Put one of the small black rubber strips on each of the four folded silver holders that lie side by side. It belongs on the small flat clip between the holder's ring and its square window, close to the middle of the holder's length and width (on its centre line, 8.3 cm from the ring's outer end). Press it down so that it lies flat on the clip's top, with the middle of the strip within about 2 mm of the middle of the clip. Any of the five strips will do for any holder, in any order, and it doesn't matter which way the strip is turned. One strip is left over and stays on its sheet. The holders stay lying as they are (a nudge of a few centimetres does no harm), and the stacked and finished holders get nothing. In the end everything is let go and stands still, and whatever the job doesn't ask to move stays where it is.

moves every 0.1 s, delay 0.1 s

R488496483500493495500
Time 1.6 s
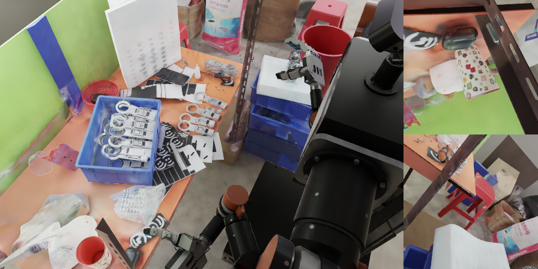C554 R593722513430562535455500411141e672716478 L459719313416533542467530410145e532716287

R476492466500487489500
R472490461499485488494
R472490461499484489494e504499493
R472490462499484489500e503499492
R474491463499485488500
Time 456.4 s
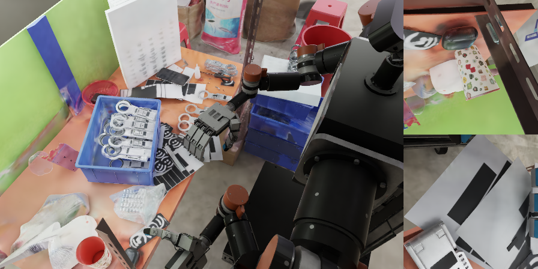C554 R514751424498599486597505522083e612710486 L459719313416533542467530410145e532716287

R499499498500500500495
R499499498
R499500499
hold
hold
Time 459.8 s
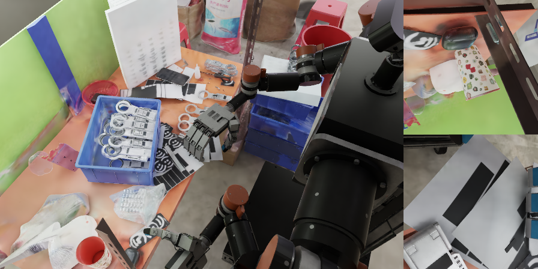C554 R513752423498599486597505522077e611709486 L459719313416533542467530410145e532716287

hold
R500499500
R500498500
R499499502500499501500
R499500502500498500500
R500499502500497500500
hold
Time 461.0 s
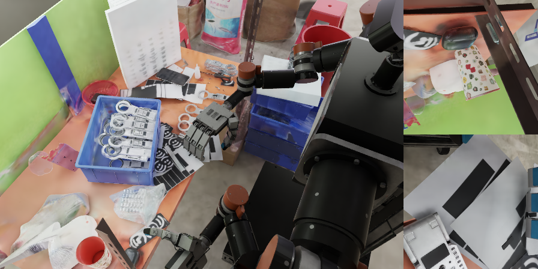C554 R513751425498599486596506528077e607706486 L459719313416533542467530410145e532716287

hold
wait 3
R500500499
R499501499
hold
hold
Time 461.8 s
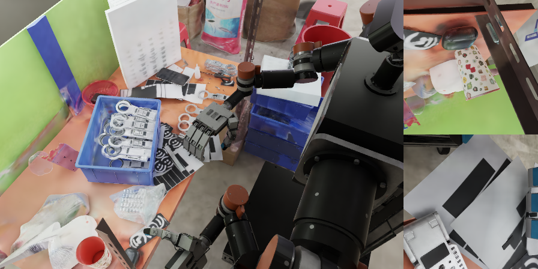C554 R513752424498599486596506528077e607706486 L459719313416533542467530410145e532716287

R500501500
hold
hold
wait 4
R500501500
hold
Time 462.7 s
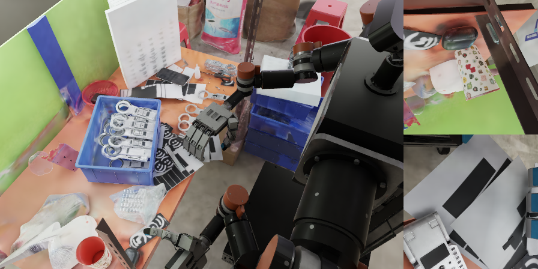C554 R513752424498599486596506529077e607706486 L459719313416533542467530410145e532716287

hold
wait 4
R500500500500500500496
hold
hold
hold
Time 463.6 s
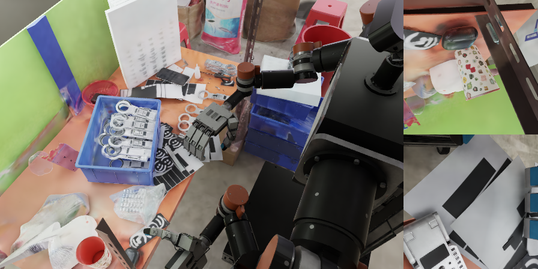C554 R513752424498599486596506529073e607706486 L459719313416533542467530410145e532716287

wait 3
R500499500
hold
R500499500
hold
hold
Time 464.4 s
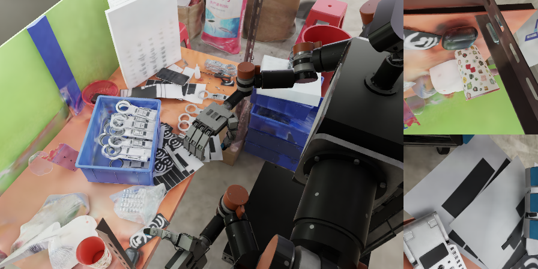C554 R513752424498599486596506529073e607706486 L459719313416533542467530410145e532716287

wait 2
R500499500
R500497500
R499497500500499499507
R498498500501498498507
R498498499501498498512
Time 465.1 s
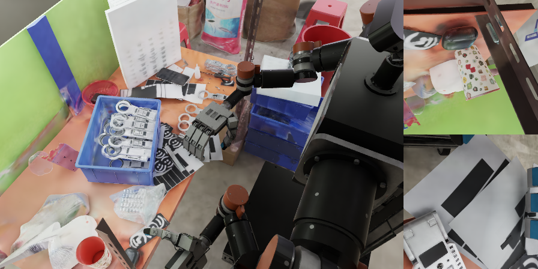C554 R513751424500599487595504530077e606705486 L459719313416533542467530410145e532716287

R498499499500498498510
R498500500500499499505
hold
hold
hold
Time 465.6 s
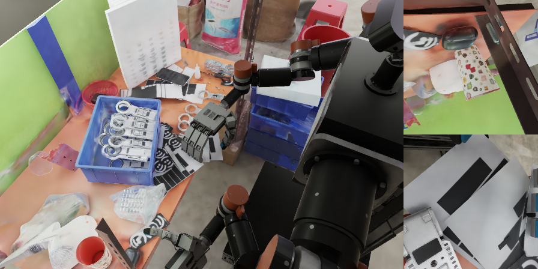C554 R512751424502599487595502531086e603703486 L459719313416533542467530410145e532716287

hold
R499500501
hold
R500501500
hold
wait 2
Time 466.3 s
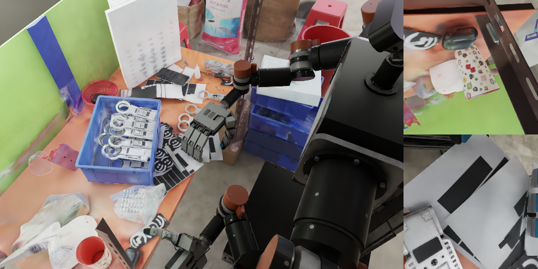C554 R512751424502599487595502531086e603703486 L459719313416533542467530410145e532716287

hold
hold
hold
R500501500
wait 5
R500500500500500500496
hold
R499500499500500500493
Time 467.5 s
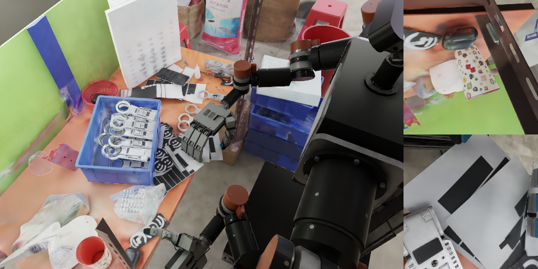C554 R512751424502599487595502531083e603703486 L459719313416533542467530410145e532716287

R499500498
R499500498
hold
R499500499500500500496
R498500498
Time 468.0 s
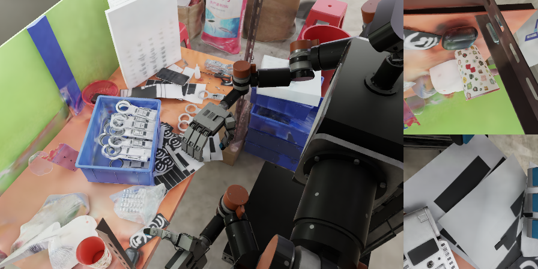C554 R511751424502599487595502531076e602703485 L459719313416533542467530410145e532716287

R498500498
R499500498500500500496
R499500499500500500495
R499500499
R499500499
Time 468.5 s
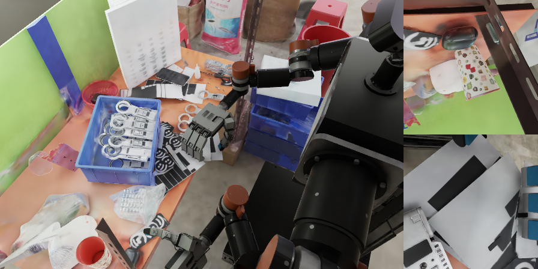C554 R511751423502599487595502531068e601702484 L459719313416533542467530410145e532716287

hold
hold
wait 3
R500499500
R500498500
R500498500
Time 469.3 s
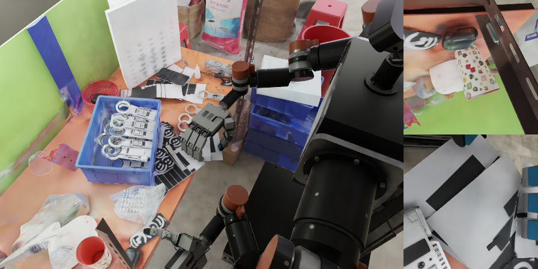C554 R510751423502599487595502531067e601702484 L459719313416533542467530410145e532716287

R500498500
R500498500
hold
hold
hold
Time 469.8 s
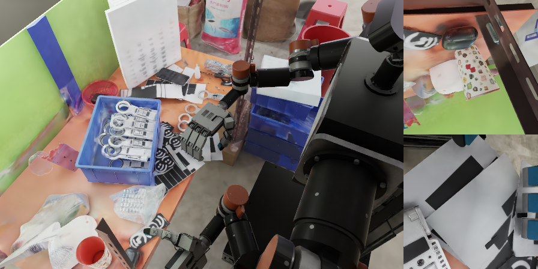C554 R510750423502599487595502531067e602702485 L459719313416533542467530410145e532716287

hold
R500497501
R500494501
R501491503
R501488504500502500500
R500492503
R501493504500501501500
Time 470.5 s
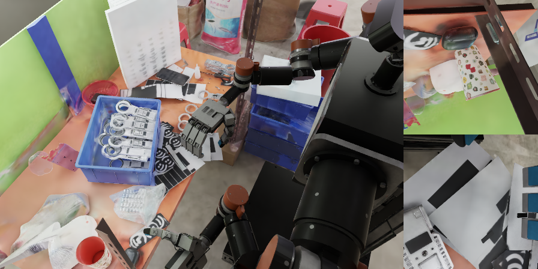C554 R510745424502599487595502530067e604704488 L459719313416533542467530410145e532716287

R501490506500502500500
R501494509500504500500
R502498509500504501500
R502499510500504500500
R502500511500504500500
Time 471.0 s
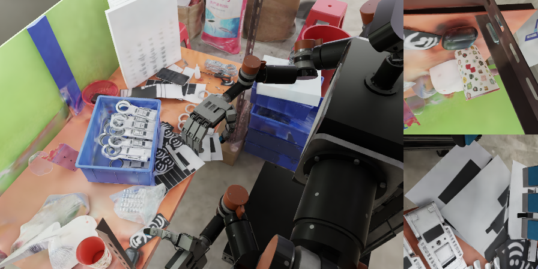C554 R511743428501599486597502524068e609707491 L459719313416533542467530410145e532716287

R502500511500504500500e511507498
R502500511500504500500e512508497
R502499511499505500500
R502500512499505500500
R502501512500505500500
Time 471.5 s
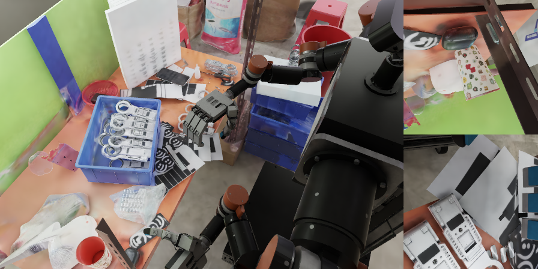C554 R512743434499599486599503516068e615710492 L459719313416533542467530410145e532716287

R502500512500505500500
R501500507
R501500506500502500500
R501500508500503500500
R501500507500503500500
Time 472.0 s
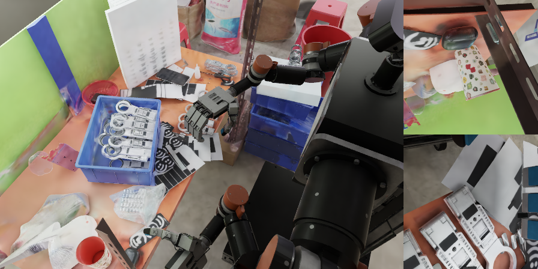C554 R513743439499599486600503509068e619712493 L459719313416533542467530410145e532716287

R501500506500503500500
R500500507500503500500
R501500507
R501499504500501500500
R500500504500502500500
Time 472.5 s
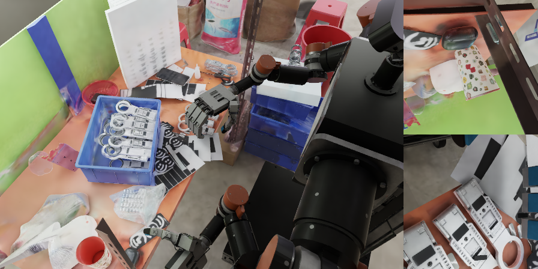C554 R513743442498599486600502505068e622713494 L459719313416533542467530410145e532716287

R500501504
R501501504499502500500
R500500504e505503496
R500500503
R500500502500501500500
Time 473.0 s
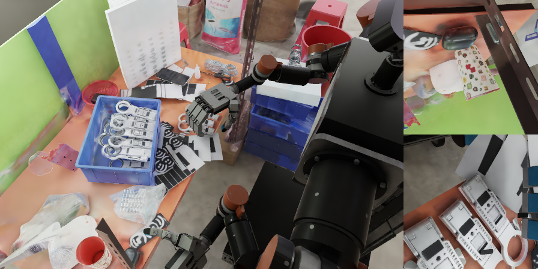C554 R513743444498599485600503502068e623713493 L459719313416533542467530410145e532716287

R500501502
R500501502500501501500
R500501503
R501501502500501500500
R501501502
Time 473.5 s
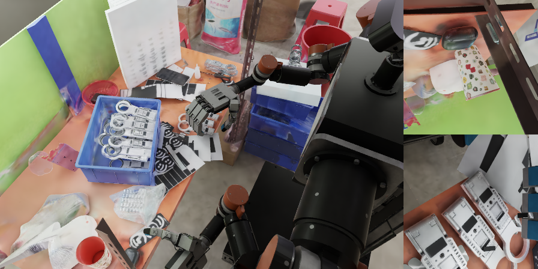C554 R514744445497599486600503500068e624714493 L459719313416533542467530410145e532716287

hold
R500501501500501500500
R500501502
R500501502
R500501502499501500500
